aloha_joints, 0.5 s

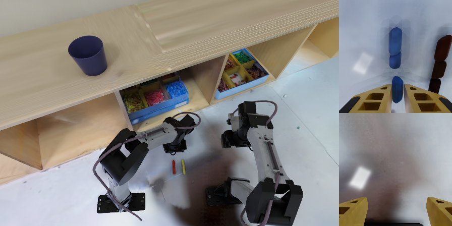R joints -9 67 53 -70 -1 -9, 193 -259 120, 11 1 -99, 0 -100 -1, 59. L joints -48 104 64 -47 -1 -51, 218 -7 23, 5 -1 -100, 4 -100 2, 10. Camera -99 31 913, 50 -3 -86, -6 -100 0
[-0.841, 1.819, 1.120, -0.829, -0.017, -0.885, 0.11, -0.165, 1.170, 0.918, -1.215, -0.017, -0.165, 0.63]

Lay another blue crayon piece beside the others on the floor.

[-0.841, 1.823, 1.105, -0.822, -0.017, -0.871, 0.00, -0.165, 1.170, 0.918, -1.215, -0.017, -0.165, 0.64]
